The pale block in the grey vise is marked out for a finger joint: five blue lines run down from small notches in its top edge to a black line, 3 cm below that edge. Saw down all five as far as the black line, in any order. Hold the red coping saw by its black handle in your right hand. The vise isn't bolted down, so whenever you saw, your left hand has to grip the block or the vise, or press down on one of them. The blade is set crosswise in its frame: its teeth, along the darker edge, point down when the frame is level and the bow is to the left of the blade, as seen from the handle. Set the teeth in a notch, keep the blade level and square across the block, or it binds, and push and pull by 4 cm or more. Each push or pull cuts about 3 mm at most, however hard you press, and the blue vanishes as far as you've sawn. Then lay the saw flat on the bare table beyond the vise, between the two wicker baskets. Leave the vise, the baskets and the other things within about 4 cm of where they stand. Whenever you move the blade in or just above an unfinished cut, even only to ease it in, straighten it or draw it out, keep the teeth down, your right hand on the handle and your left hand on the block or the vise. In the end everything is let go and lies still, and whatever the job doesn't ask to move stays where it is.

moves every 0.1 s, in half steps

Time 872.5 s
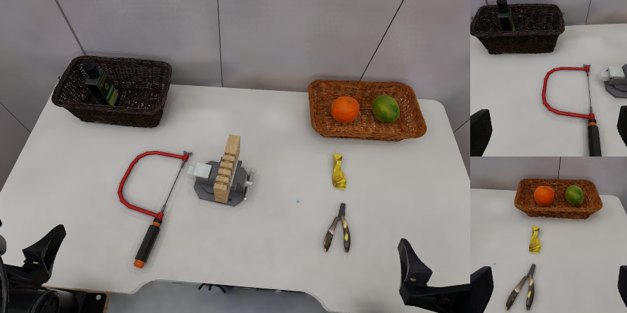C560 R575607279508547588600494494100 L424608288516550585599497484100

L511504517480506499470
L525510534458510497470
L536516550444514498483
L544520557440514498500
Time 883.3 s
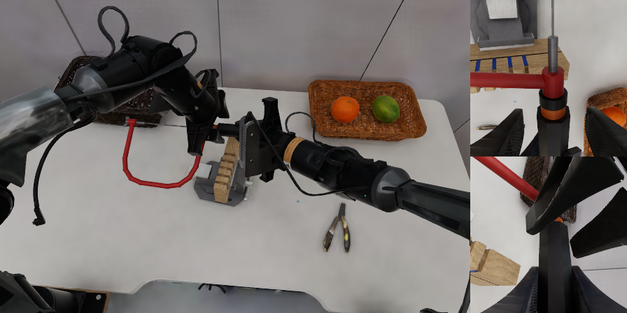C560 R504623341434540564498415552024 L494624341537591517517475595049

R500496500 L502504500
R500496500 L500504500
R500496500 L483464493500500502507
R500496500 L469424484500500502507
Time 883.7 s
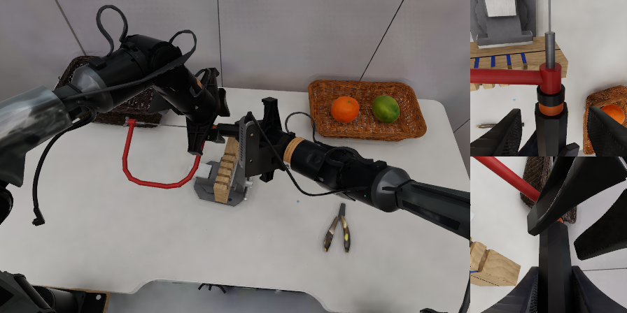C560 R504623341434540563498415552024 L495623341538591517517475595052

R501502484 L477428492511520511510
R502510468 L488454501522540521507
R518516437494502506490 L501494512532558530500
R534514415487502511490 L509518513535568536500
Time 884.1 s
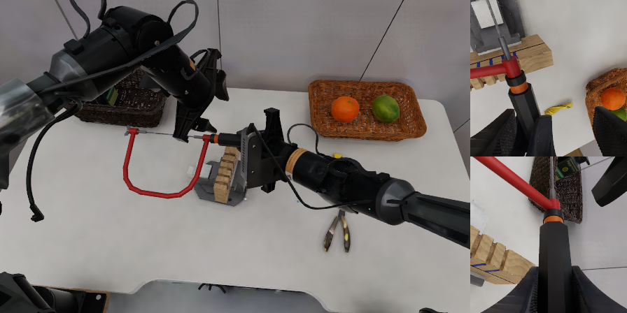C560 R506625334434541563499416555024 L493612342535591521538465586061

R550510408483502515490 L513534511533572540500
R558508412481502517490 L513538511531572542500
R571510425483502517490 L513538511531572544500
R580512436485502515490 L513538511531572544500
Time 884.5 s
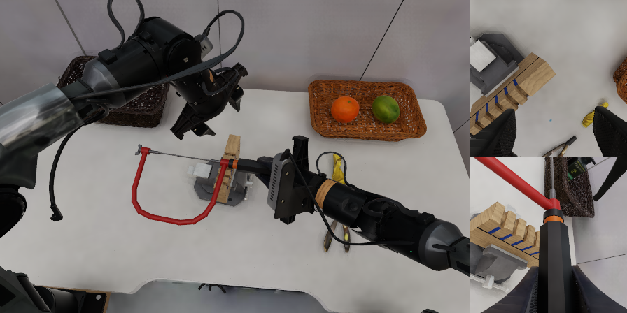C560 R514626321432542561507422562024 L495617343527593524571464560061

R583512448485500513490 L511540509529572544500
R583512452487498513490 L511542507527572542500
R583514454485498513490 L513544507525574542500
R583514452485498513490 L512548505523574544500
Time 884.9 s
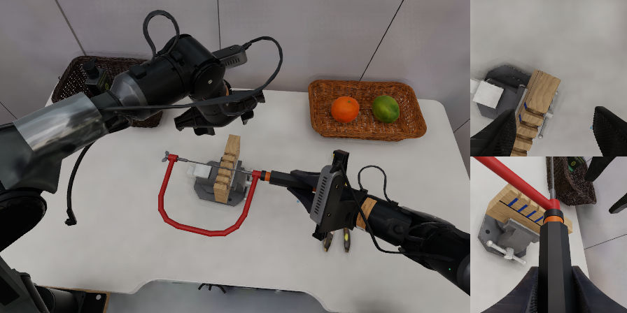C560 R531628314431541559514427567024 L498623344516594529596479516061

R552510464489498509490 L510552501521574547500
R520506474492496505490 L508554497519574547500
R501504486496496502490 L504540500514550533500
R501504492 L500524500507526520500
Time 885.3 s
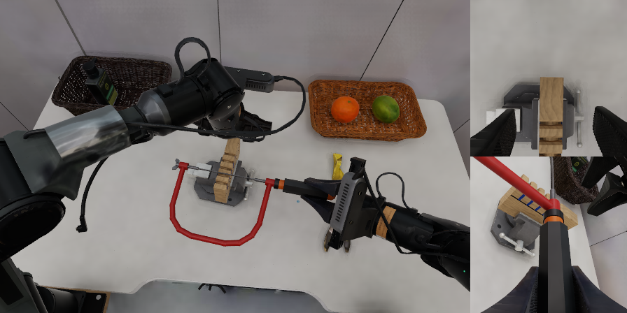C560 R535628311429541557514429569024 L500630343509594533598498480061

R502504496 L498512502505508510500
R500504496 L496508502502502506500
R500504496 L496508502
R500504496 L498510500
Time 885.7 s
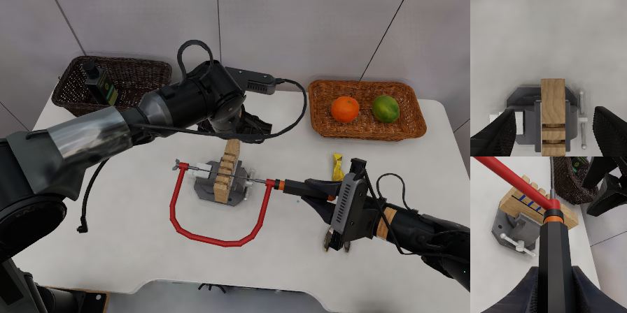C560 R535628310428541557515430570024 L499630344507594534597500478061

L498508500
L498506500
L498504500
hold
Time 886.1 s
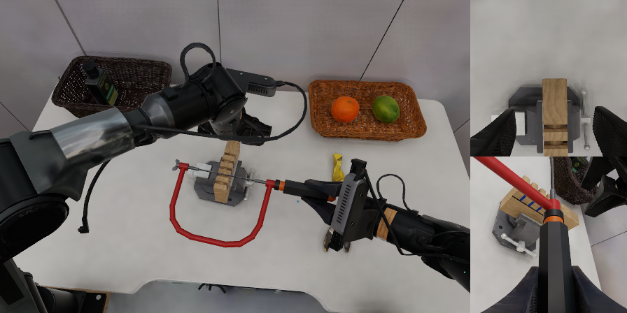C560 R535628310428541557515430570024 L499631344506594534597502477061

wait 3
L505520508
L507542518
L510556523
L508560528
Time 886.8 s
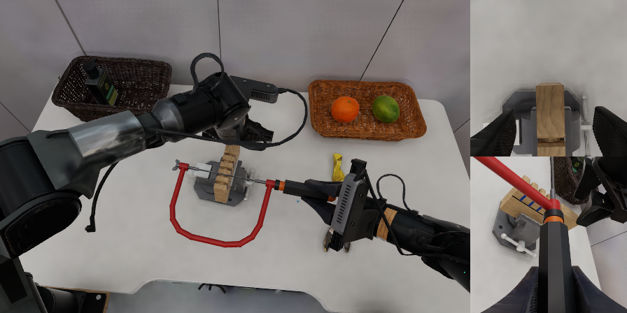C560 R535628310428541557515430570024 L501638345506594534597502476061

L504548526
L500538524
L499530520
L499528518
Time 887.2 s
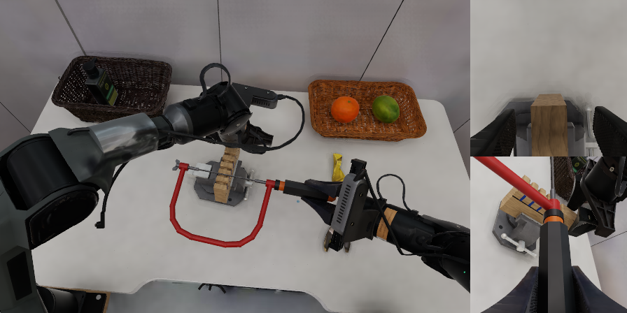C560 R535628310428541557515430570024 L502645348506594534597502476061

L499518512500498498460
L497508508500498498460
L496500506500498500460
L498498504500498498472
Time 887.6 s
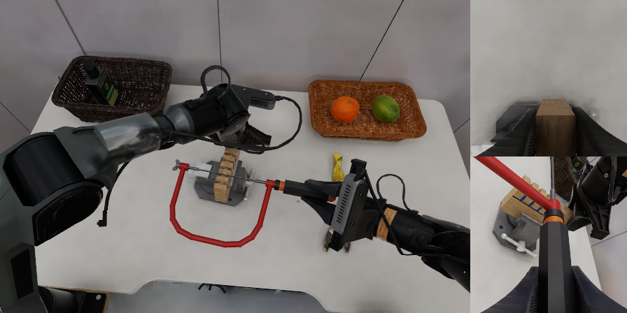C560 R535628310428541557515430570024 L501647349506594534597502477027

L500498504500500498475
L500498504500500498475
L502498502500500498475
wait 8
R500516502500500502490
R502534504
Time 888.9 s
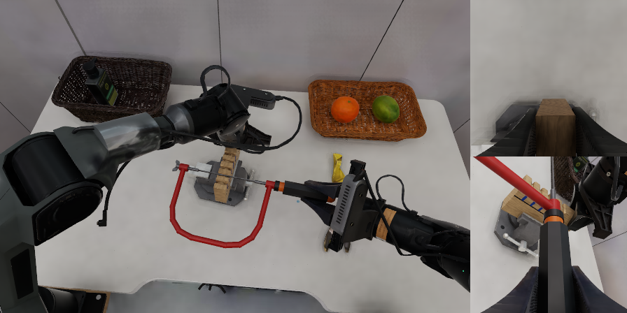C560 R535629310428541556515430570024 L501647349506594534597502477027

R504544506504502504490
R507546508506502504490
R507544508506502504490
R507542508508500503490
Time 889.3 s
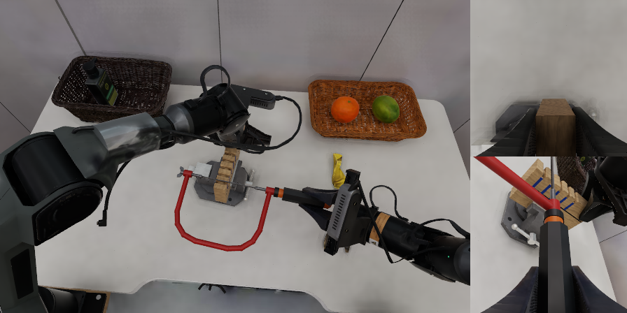C560 R536638310428540556516431570024 L501647349506594534597502477027

R502526506506500502490
R500510504
hold
hold
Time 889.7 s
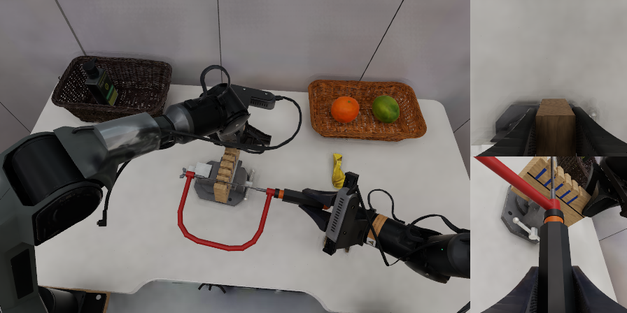C560 R537641311428539558517429568024 L501647349506594534597502477027

R498498498
R498496498
R498498498
hold
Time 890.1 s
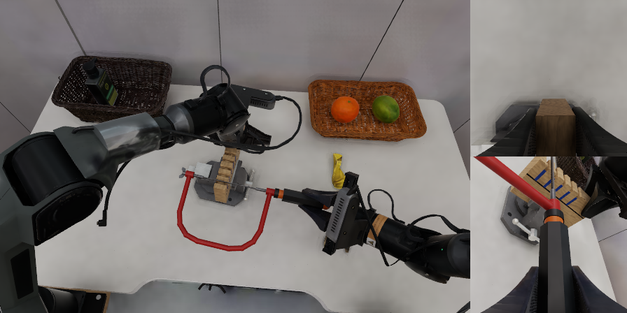C560 R537641311427538557517429568024 L501647349506594534597502477027

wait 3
R514514497
R528528494498500498490
R486526503
R438518508
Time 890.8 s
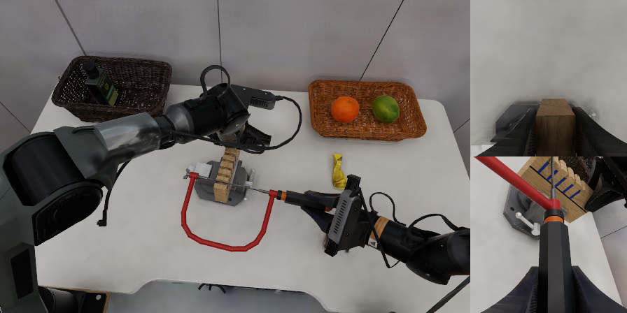C560 R538644311428538558518430569024 L501647349506594534597502477027

R415512518
R417512522
R445512516
R469510512
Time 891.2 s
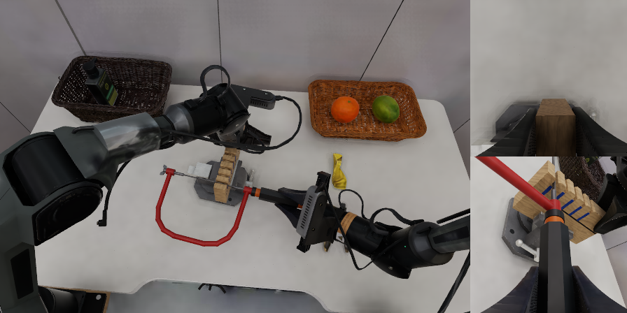C560 R525645314428538557518430569024 L501647349506594534597502477027

R522508498
R563508489
R585508480
R587506478498498496490
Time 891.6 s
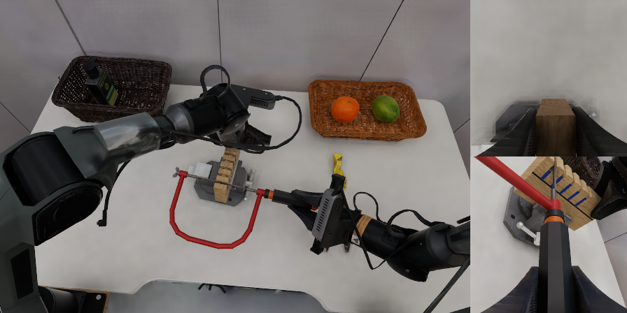C560 R534646312428538558518430569024 L501647349506594534597502477027

R559504482
R533502488
R478502504
R437504515
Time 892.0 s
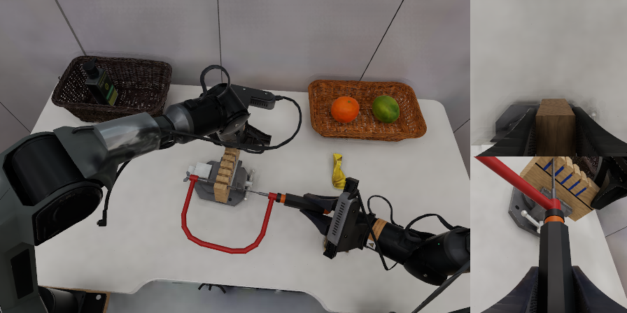C560 R537646311427538557518431570024 L501647349506594534597502477027

R417506522
R417510524
R443510518
R469510512
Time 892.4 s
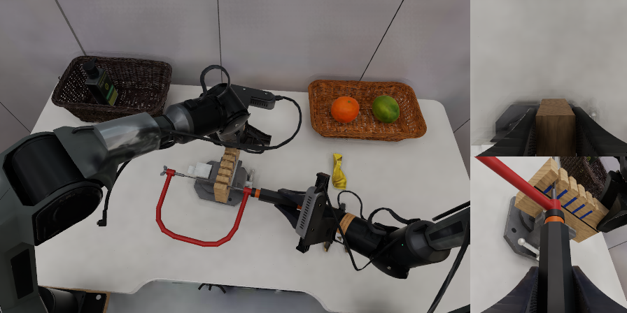C560 R525647314428538557519431570024 L501647349506594534597502477027

R522510498500498494490
R563508489500498494490
R583508482
R587504478
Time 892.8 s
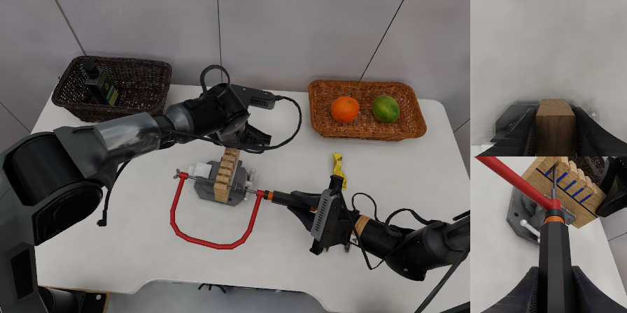C560 R534648312428539557518431570024 L501647350506594534597502477027

R559504482
R533502488
R478504502
R437504513
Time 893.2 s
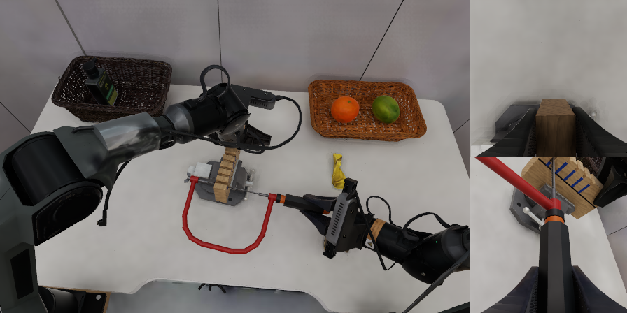C560 R537648311428539557517431570024 L501647350506594534597502477027

R415508520
R417512522
R445512516
R469510512
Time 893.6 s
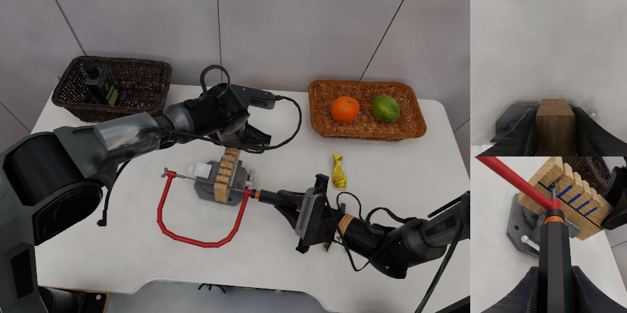C560 R525648314428539557518431570024 L501647350506594534597502477027

R522510498
R563510489
R585510480
R586508476
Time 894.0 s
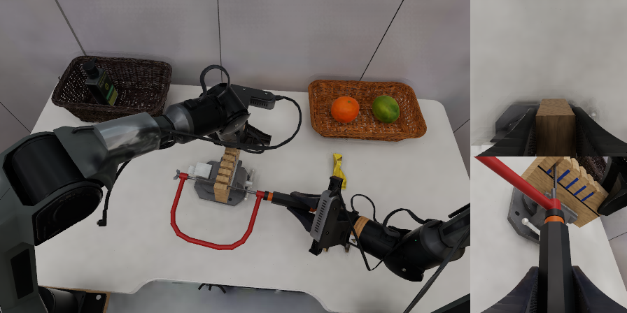C560 R532649313428539558518431570024 L501647350506594534597502477026

R559508480
R533508488
R478508502
R437510513
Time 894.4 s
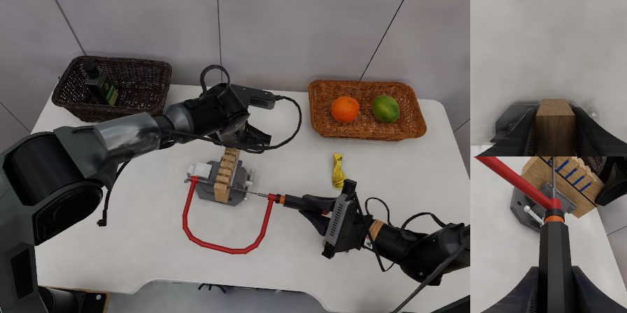C560 R538649311428539557518430570024 L501647350506594534597502477026

R417512518
R417514522
R443512516
R467510512
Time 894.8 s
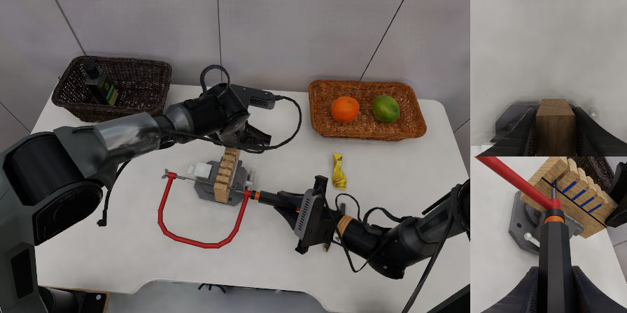C560 R525650314428539557519431570024 L501647350506594534597502477026

R496506504
R512502499
R534480494
R551460488504498496490
